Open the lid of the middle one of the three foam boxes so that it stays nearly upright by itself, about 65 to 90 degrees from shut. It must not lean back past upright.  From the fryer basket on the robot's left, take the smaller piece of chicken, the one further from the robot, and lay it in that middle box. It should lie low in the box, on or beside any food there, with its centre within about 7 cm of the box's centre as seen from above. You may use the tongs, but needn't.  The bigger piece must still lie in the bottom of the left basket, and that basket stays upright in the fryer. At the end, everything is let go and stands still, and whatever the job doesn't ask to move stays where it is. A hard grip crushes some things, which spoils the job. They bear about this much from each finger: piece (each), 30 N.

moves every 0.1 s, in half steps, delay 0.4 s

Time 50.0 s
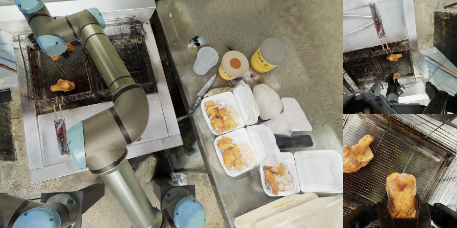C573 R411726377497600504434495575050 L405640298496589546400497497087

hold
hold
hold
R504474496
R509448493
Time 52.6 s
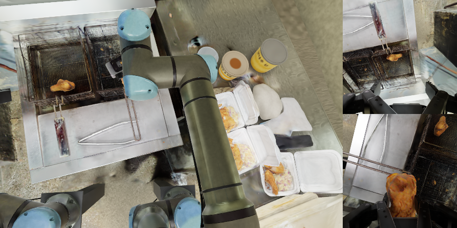C573 R502678326500600504449497586050 L405640298496589546400497497087

R637502423500512498500
R637506425500512498500
R639510425498512498500
R638514427498512498500
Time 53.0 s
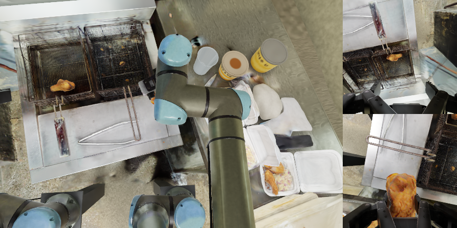C573 R527678311502600503456498590050 L405640298496589546400497497087

R640516427500512496500
R640522431500512498500
R642526433500510498500
R639536439498510498500
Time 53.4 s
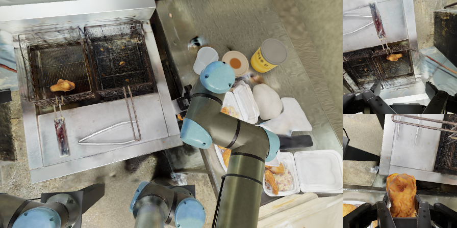C573 R553679297504600503463499593050 L405640298496589546400497497087

R639542443500508498500
R634560453498508498500
R632572459500508500500
R617592472498506500500
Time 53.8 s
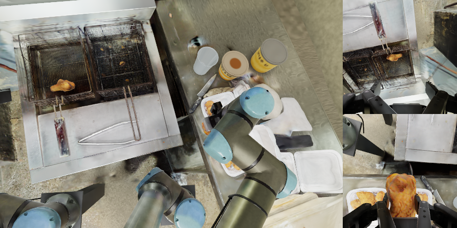C573 R579684285505600503470499595050 L405640298496589546400497497087

R606602479500504500500
R579610492
R565608495
R542600501
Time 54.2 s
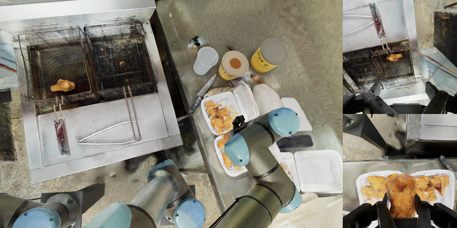C573 R603696277507600502475500597050 L405640298496589546400497497087

R534592503
R520576504
R514564503
R508546503
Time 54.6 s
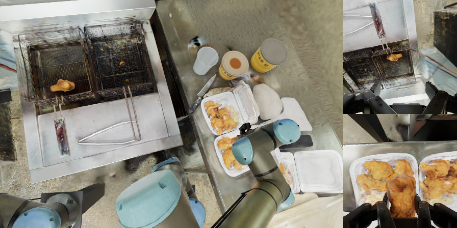C573 R616716276507600502475500597050 L405640298496589546400497497087

R506536502
R502520500
R500510498
hold
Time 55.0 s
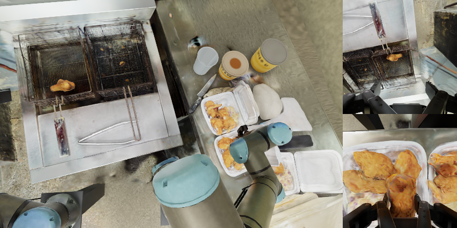C573 R620728277507600502475500597050 L405640298496589546400497497087

hold
hold
hold
R498500500500500500513
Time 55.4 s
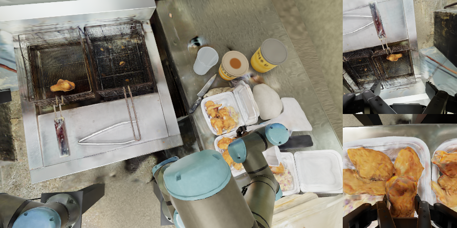C573 R620730277507600502475500597050 L405640298496589546400497497087

R498500500500500500513
R498484500500500500513
R500470500
R500440500
R498424498500500498500
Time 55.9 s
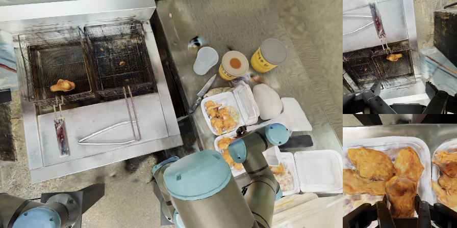C573 R620731277507600502475500597061 L405640298496589546400497497087

R495396494503500488500
R493382489506498480500
R491364483508496473500
R494356477508494471500
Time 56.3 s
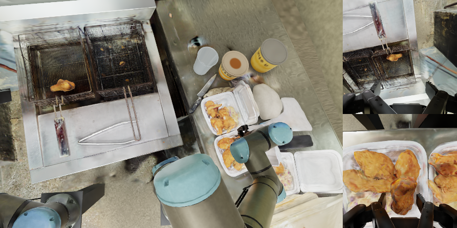C573 R619722277506600502475500597063 L405640298496589546400497497087

R498362470509496467500
R503370466509496467500
R504406472506496472500
R504432480506496476500
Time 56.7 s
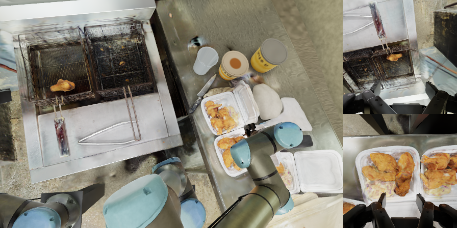C573 R618699274521598507473499596063 L405640298496589546400497497087

R503470492503498486500
R500488496502500494500
hold
hold
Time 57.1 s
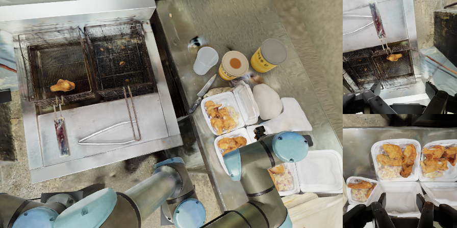C573 R618679269539591512470500595063 L405640298496589546400497497087

hold
hold
hold
hold
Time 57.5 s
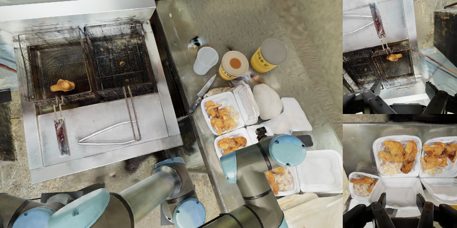C573 R618678268540591513470500596063 L405640298496589546400497497087

hold
hold
hold
hold
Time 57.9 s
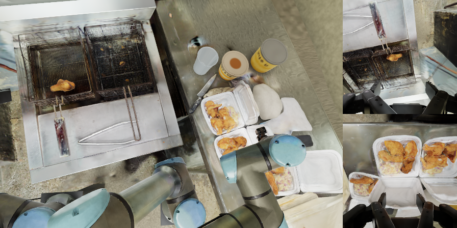C573 R618678268540591513470500596063 L405640298496589546400497497087

hold
hold
hold
hold
